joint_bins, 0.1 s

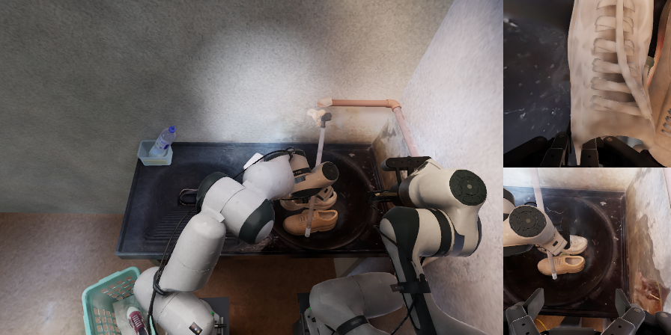R joints 6 -79 -23 -155 -22 103 -4, 264 -374 301, 42 0 -91, -1 -100 0, 89. L joints -41 40 -6 -101 36 139 11, 503 -192 -98, 28 18 -94, -96 -6 -29, 13. Camera -132 36 1102, 55 -2 -84, -5 -100 -1

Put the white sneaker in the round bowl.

128 128 128 128 128 128 128 255 128 129 129 128 129 129 127 0
